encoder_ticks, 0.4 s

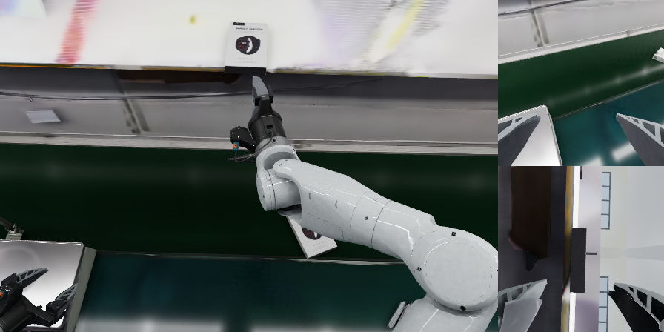R joints -139 61 141 -103 50 38 -27, 629 -33 487, 97 25 0, -1 0 100, 69. L joints 140 -60 -168 -129 -30 46 -69, 257 406 258, 75 -30 -59, -38 -92 -2, 79. Camera 38 -24 1100, 54 1 -84, 3 -100 1
472,2742,3652,872,2621,2476,1744,69,3639,1362,136,575,1712,2575,1265,79

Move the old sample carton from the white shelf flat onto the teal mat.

421,2798,3647,1016,2595,2409,1785,48,3639,1362,136,575,1712,2575,1265,79
